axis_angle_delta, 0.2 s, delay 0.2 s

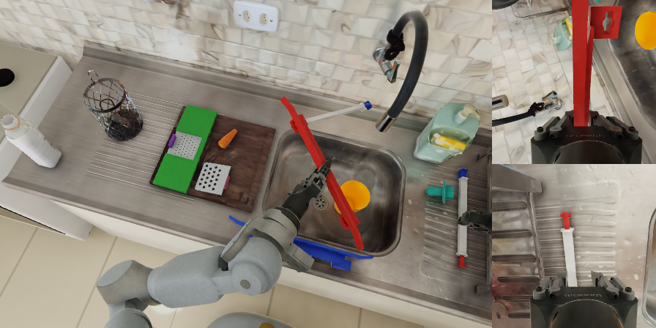R 521 -398 195, 22 -9 -97, 9 99 -7, 39. L 516 6 347, 91 -36 -22, -9 35 -93, 22. Camera 173 102 1025, 40 11 -91, 27 -96 0

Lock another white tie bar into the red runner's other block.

right position: 0.0 -0.6 -0.7; rotation: -0.70 0.45 0.55 4.8; gripper: 3.9
left position: 0.1 -0.1 -0.1; rotation: -0.34 0.31 0.89 0.4; gripper: 0.0
